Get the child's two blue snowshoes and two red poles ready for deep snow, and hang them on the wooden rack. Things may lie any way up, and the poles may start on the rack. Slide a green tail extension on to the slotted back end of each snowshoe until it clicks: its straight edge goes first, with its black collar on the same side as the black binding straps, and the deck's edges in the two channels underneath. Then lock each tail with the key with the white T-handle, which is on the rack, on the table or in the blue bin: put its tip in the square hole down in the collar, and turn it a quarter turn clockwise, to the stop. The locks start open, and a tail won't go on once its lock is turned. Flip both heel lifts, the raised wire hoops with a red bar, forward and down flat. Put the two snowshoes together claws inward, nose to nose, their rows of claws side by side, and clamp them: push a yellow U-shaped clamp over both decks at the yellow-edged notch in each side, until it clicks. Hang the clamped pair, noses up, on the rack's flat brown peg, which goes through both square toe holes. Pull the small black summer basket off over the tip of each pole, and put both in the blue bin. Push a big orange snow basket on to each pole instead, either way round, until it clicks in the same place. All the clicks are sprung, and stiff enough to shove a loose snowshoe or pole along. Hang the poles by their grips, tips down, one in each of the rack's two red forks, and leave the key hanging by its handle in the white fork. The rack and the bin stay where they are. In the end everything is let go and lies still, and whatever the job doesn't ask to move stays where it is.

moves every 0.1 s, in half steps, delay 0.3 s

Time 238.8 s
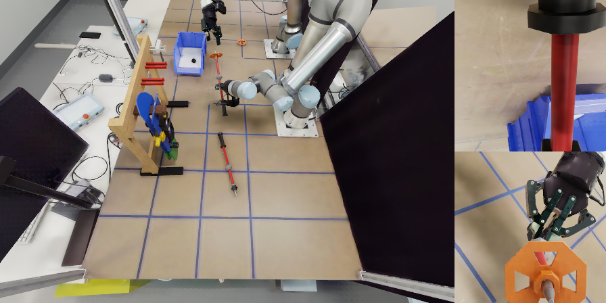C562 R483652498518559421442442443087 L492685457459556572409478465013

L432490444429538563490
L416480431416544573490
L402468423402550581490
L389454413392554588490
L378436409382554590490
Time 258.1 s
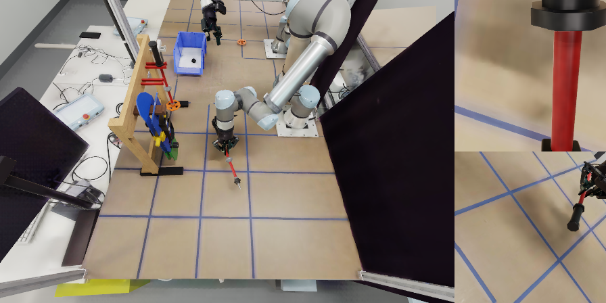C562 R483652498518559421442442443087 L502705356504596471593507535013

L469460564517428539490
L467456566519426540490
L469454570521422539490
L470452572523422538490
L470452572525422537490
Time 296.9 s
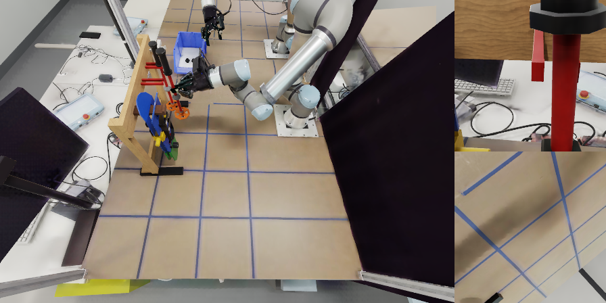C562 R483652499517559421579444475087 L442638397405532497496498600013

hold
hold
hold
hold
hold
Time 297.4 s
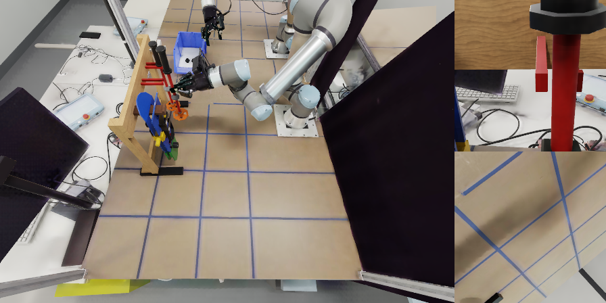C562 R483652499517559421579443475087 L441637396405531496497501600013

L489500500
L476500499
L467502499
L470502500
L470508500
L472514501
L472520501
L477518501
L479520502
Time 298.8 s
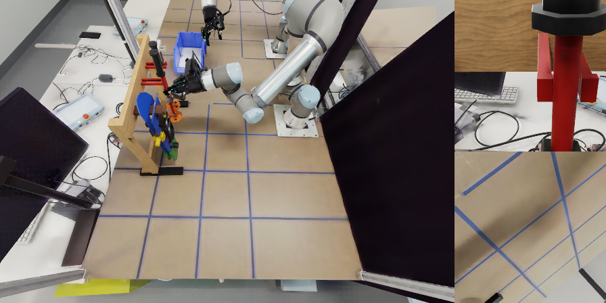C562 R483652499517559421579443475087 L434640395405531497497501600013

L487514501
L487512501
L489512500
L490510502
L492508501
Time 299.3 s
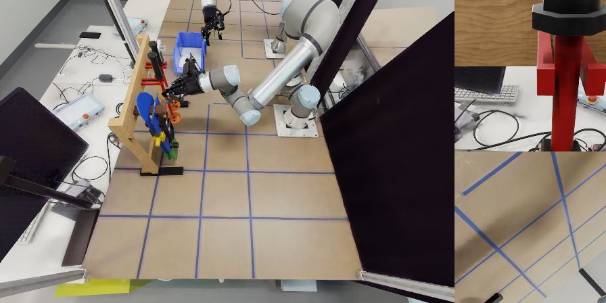C562 R483652499517559421579443475087 L431643395405531496497501600013

L492508501
L494506501
L494506501
L494506501
L494506501
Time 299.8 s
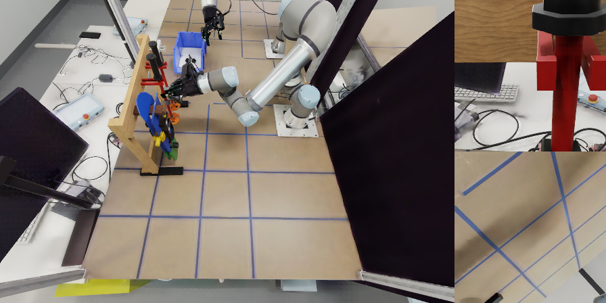C562 R483652499517559421579443475087 L430644395405531496496501600013

L494506502
L494506502
L494506502
L494506501
L494506501
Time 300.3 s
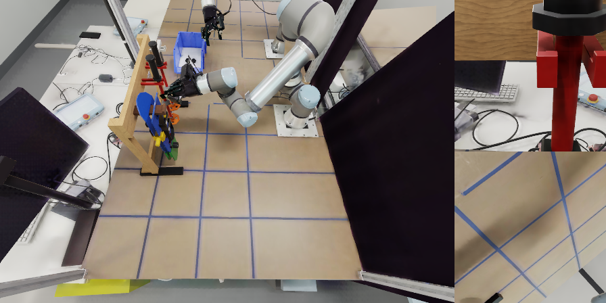C562 R483652499517559421579443475087 L429645395405531496497501600013

L494506502
L496504502
L496504502
hold
hold
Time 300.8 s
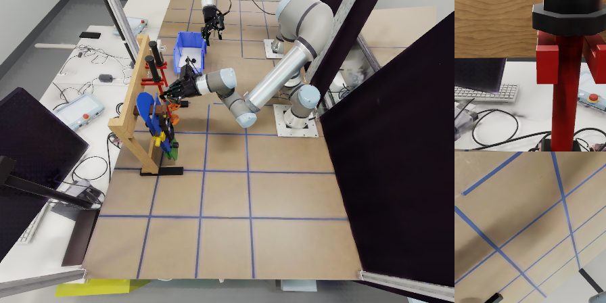C562 R483652499517559421579443475087 L428646395405531496497501600013

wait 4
L500502500499498498490
L498506501
L498510501
L496512502501498497490
L498510501
L498508501
L500504500501500497524
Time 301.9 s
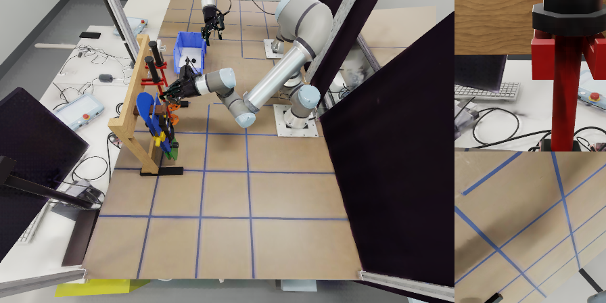C562 R483652499517559421579443475087 L428647395405531496496501600013

L500502500502500499524
L500502500502500499524
L500502500502500499524
L500502500500500500522
L500500500500500500506
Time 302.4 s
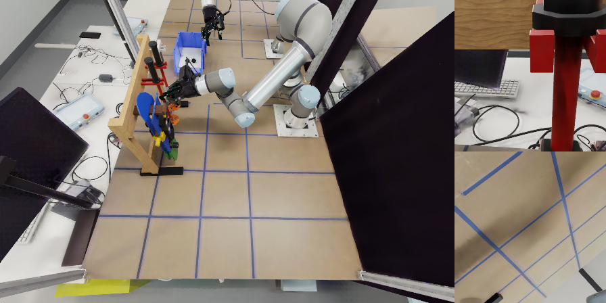C562 R483652499517559421579443475087 L427648395405532495495500600014

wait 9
L512496502
L522492501
L533488501
L539486501
L542486502
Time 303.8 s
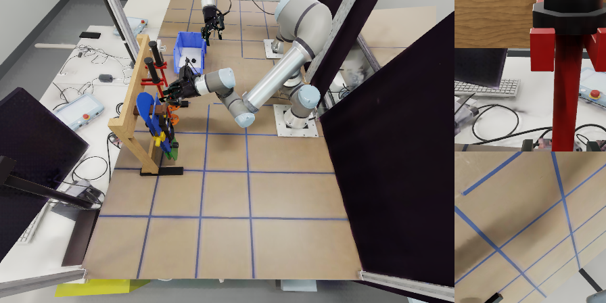C562 R483652499517559421579443475087 L428648395405532495495500600036

L542486502
L538486501
L538484501500500500540
L538480501500500500540
L540478502500500500540
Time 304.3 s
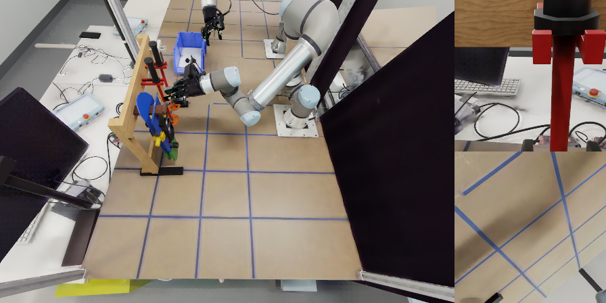C562 R483652499517559421579444475087 L433646396405532495495500600036

L542476502500500500540
L542474502500500500540
L542474502500500500530
L533480501500500500515
L522486501500500500512
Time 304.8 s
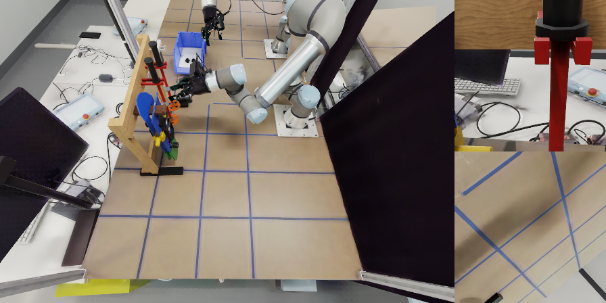C562 R483652499517559421579444475087 L439643396405532495495500600065

L513492501500500500509
L507496501
L504498500
hold
hold
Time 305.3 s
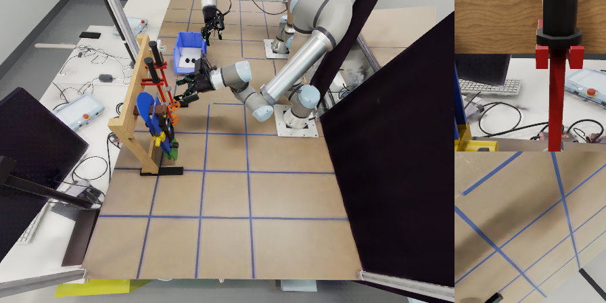C562 R483652499517559421579444475087 L443640396405532495495501600088

hold
hold
hold
hold
hold
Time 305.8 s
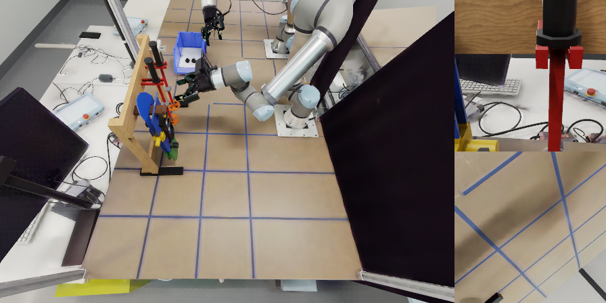C562 R483652499517559421579444475087 L444640396405532495495500600088

hold
hold
hold
hold
hold
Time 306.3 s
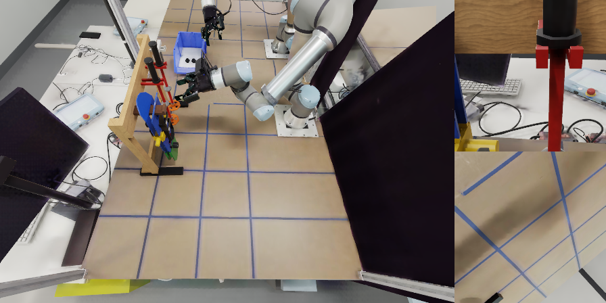C562 R483652499517559421579444475087 L444640396405532495495500600088

hold
hold
hold
hold
hold
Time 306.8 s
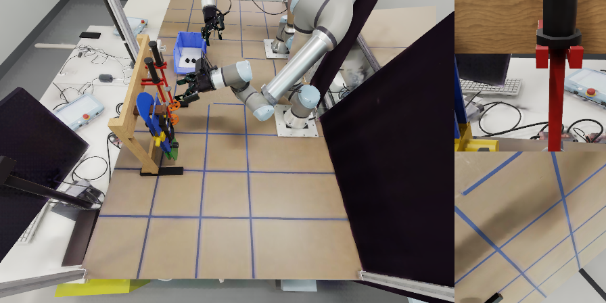C562 R483652499517559421579444475087 L444640396405532495495500600088

done
